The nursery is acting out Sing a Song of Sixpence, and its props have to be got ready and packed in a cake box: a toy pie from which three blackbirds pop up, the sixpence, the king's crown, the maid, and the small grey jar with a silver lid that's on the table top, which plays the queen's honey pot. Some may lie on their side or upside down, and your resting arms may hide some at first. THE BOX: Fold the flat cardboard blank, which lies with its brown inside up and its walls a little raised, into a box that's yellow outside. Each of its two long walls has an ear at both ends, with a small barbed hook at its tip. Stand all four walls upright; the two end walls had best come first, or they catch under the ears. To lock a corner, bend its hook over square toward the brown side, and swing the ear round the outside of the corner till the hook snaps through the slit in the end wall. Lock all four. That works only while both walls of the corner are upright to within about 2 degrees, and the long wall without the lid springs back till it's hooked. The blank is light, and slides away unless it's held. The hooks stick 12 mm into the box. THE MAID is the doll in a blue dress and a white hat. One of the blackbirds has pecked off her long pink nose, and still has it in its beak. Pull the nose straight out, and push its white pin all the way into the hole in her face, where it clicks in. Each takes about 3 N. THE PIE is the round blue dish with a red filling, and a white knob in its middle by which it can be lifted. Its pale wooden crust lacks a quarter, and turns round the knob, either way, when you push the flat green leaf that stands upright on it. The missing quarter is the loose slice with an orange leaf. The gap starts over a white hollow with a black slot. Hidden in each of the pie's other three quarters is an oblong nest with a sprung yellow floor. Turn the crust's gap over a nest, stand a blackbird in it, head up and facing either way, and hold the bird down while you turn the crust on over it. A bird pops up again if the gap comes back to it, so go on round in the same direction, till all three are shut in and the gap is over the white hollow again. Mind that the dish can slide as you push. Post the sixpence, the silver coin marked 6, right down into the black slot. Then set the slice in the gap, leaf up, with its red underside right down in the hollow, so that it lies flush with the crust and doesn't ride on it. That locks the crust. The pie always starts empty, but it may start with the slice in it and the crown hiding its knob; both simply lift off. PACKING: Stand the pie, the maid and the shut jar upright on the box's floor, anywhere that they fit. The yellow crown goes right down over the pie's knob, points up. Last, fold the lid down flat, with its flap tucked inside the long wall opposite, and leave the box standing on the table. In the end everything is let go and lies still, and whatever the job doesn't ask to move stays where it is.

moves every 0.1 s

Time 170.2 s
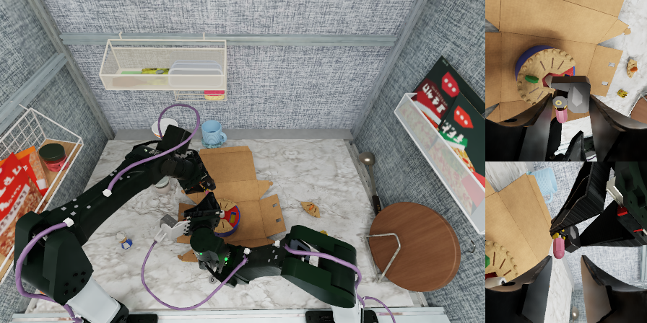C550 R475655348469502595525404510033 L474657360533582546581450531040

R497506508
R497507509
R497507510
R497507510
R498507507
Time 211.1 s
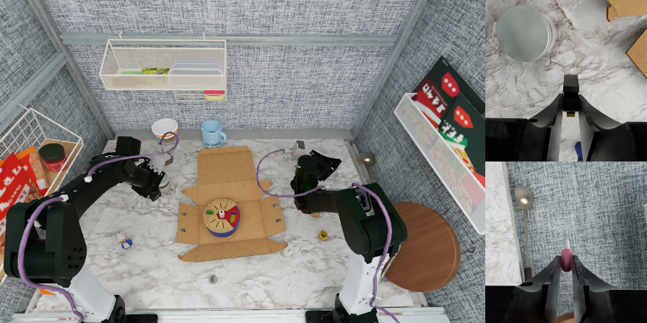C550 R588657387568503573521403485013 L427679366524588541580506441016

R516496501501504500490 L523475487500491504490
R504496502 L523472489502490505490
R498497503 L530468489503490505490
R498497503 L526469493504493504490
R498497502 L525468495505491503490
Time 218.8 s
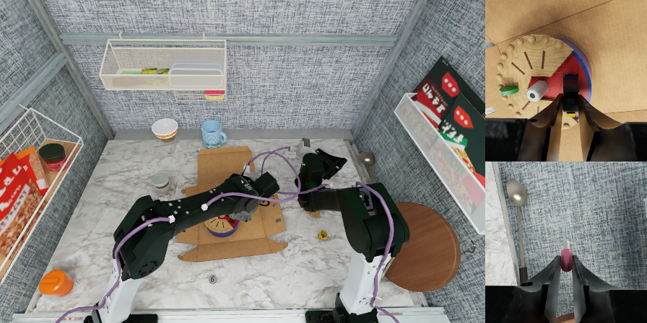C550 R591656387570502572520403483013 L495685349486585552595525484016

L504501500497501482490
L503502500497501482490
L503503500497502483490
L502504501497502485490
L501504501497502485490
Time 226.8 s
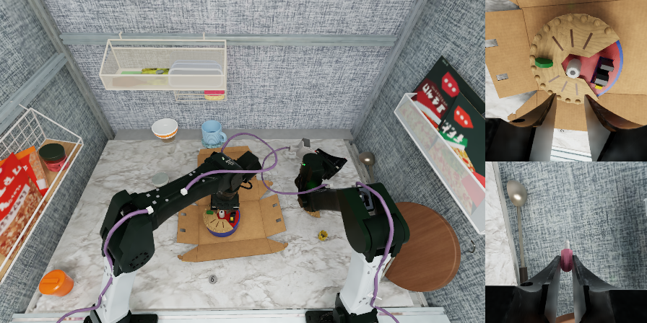C550 R591656387570502572520403483013 L485675347483593533599516506031

L497502501499499503540
L497502501500499503540
L497502501500499502532
L497503500500499502507
L497503500
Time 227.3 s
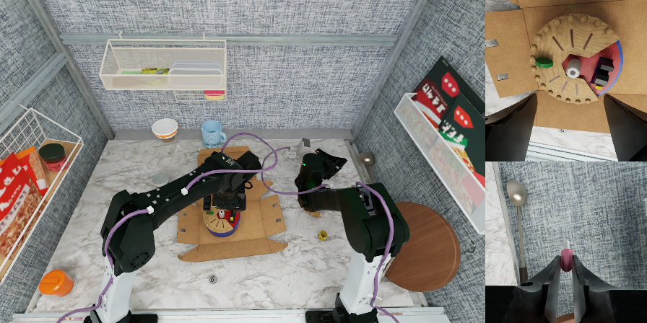C550 R591656387570502572520403483013 L485675347483593533598516506075

L497503500
L497503500
L497503500
L496508501
L496514501
L496519502
L497522502499501502500
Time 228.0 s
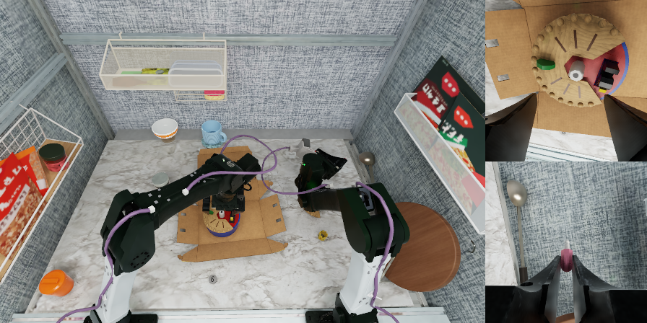C550 R591656387570502572520403483013 L484677347481592533598518507076

L499520504
L500519504
L500515503
L500514503501502501500
L500514503501503501500
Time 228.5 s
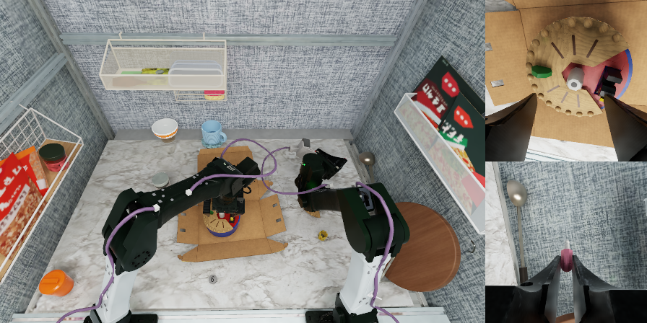C550 R591656387570502572520403483013 L484682347481592533598518507076

L500514503500503502500
L500514502500503502500
L500514502500503502500
L500514502500503502500
L500513502500503502500
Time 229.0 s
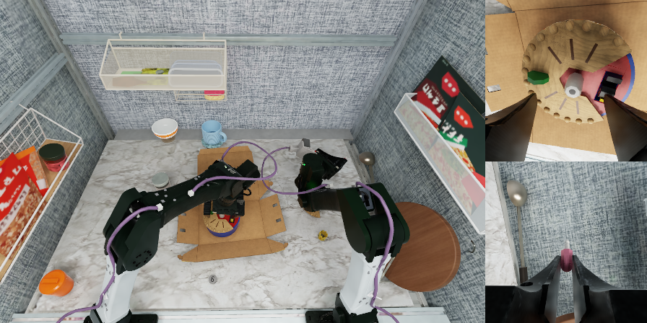C550 R591656387570502572520403483013 L484684348480592533598519506076

L500510502500503502500
L499509502
L499507502
L499507501
L499507501
L499507501
L499507501
L499507501
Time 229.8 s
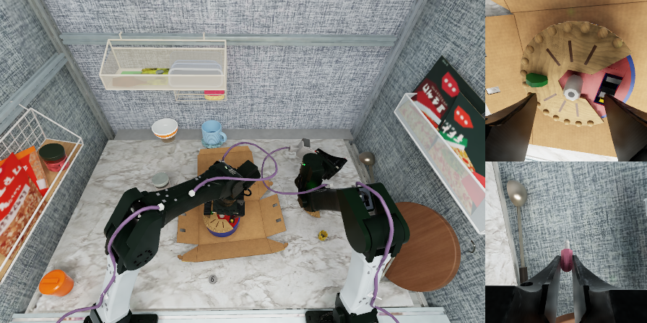C550 R591656387570502572520403483013 L484685348480592533598519505076

L499507501
L499506501
L499504501
L499502500
hold
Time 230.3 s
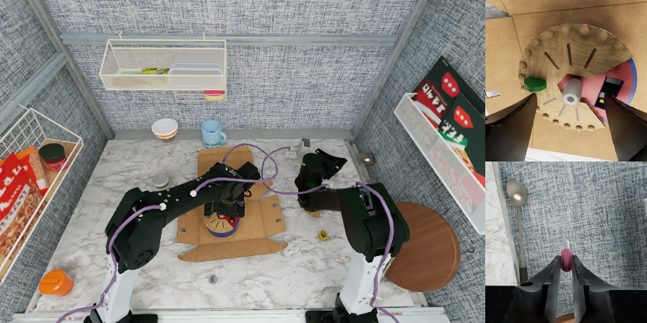C550 R591656387570502572520403483013 L484687348480592534598520504076

hold
L499502500
L499503500
L499503500
L499503500
L499503500
L499503500
L500503499
L500503499
L500503499
L499503500
L499502501500503500500
L500502502500507500500
L501502503500511500500
L501501504500513500500
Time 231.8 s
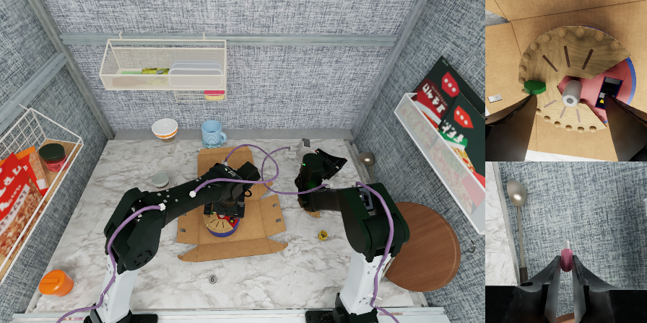C550 R591656387570502572520403483013 L484687349482592535598520498076

L502501504500514500500
L502501504500514500500
L502501504500515499500
L503501504499515499500
L503501504499515499500
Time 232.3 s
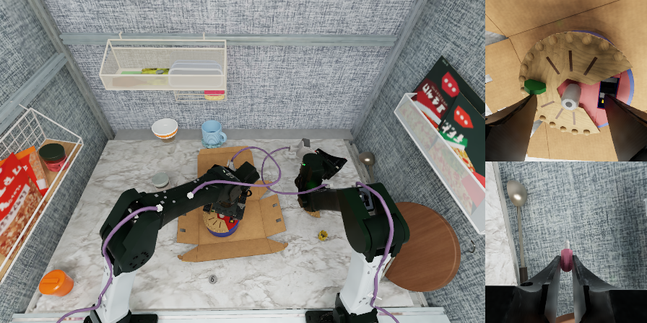C550 R591656387570502572520403483013 L484687350487591539596522482076

L503501504498514499500
L503501504498512498500
L502501503498510498500
L502501503498507497500
L502500502498505496500
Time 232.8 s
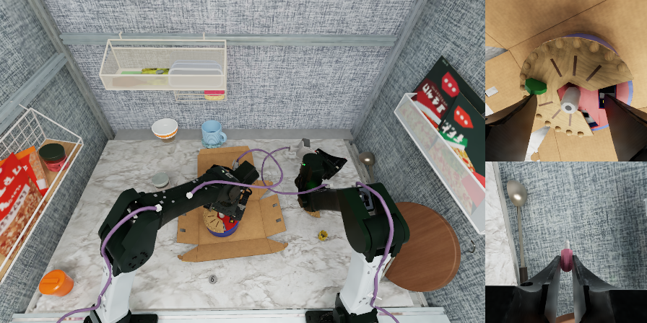C550 R591656387570502572520403483013 L485687351491592539593522470076

L501498502496504489500
L501494502493504482500
L501492502492506477500
L503488503491508475500
L508487502494515480500
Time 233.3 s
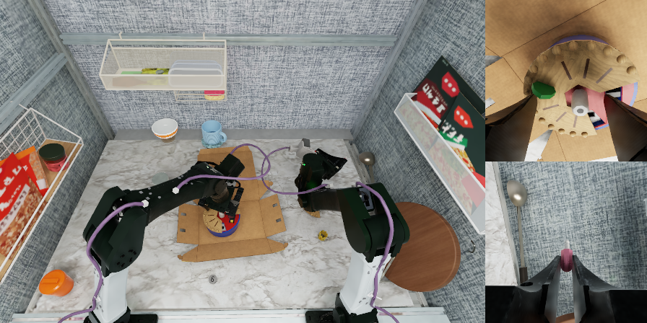C550 R591656387570502572520403483013 L483687353508594532594504466076

L513488499495522486500
L516489497497528491500
L517490496498531493500
L518490497498532493500
L519490498497532493500
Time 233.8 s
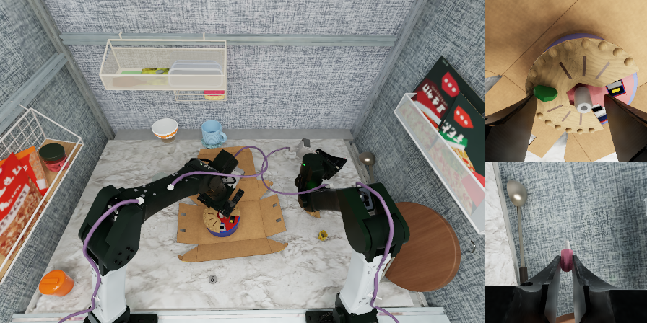C550 R591656387570502572520403483013 L483686353519595525581499442076

L521490498497532493500
L521490497497532493500
L521490495497529493500
L519490494497526493500
L517490494497519493500
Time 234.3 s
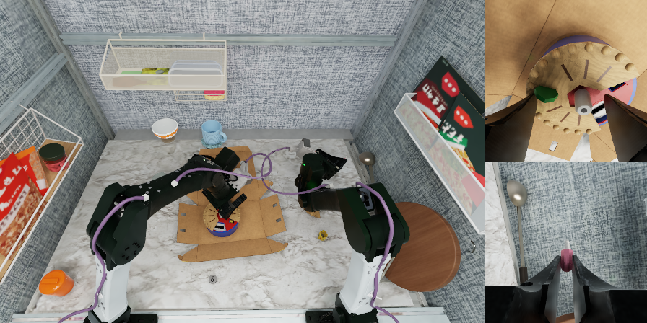C550 R591656387570502572520403483013 L485686354524595517560499420076

L516490495497513493500
L515490495497508492500
L515490495497506492500
L515490495497505492500
L515490495497504492500
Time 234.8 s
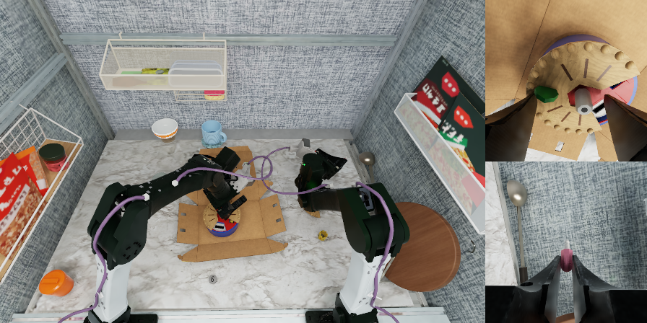C550 R591656387570502572520403483013 L485686354525595516555499417076

L515490495497504492500
L515490495497503492500
L515490495497503492500
L515490495497503492500
L515490495497503492500
L515490496497503492500
L515490496497503492500
L513491496497503493500
L511492495497503494500
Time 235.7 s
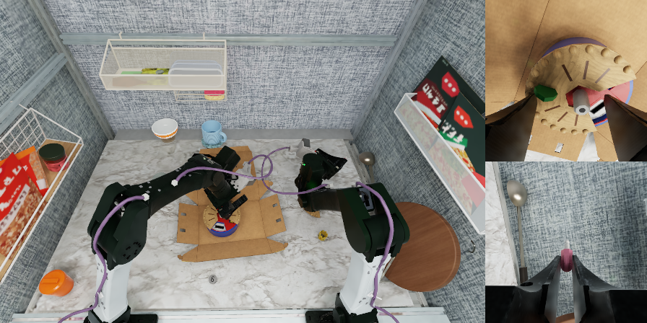C550 R591656387570502572520403483013 L486685354527595515554498416076

L510493495497502495500
L510493495497502495500
L510493495497502495500
L510493496497502495500
L510494496497502495500
L510494496497502495500
L509494496498502495500
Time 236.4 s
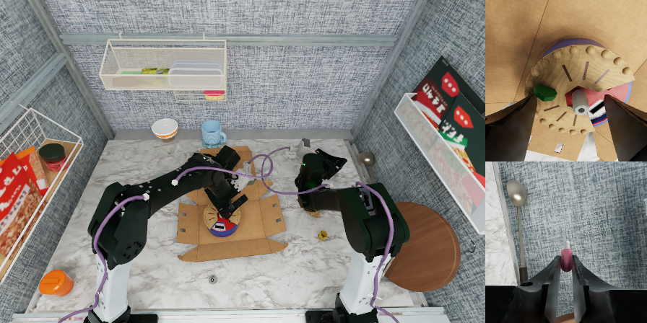C550 R591656387570502572520403483013 L486685354528595515554497416076

L509494496498502495500
L509494495498502495500
L509494496498502495500
L509494495498502495500
L509494496498502495500
L509494496498502495500
L509494495498502495500
L509494495498502495500
L507493495498502495500
L505492495498502495500
L503491495498502495500
L501489494498502495500
L501483494498501496500
L500477494498501496500
L500471493498501496500
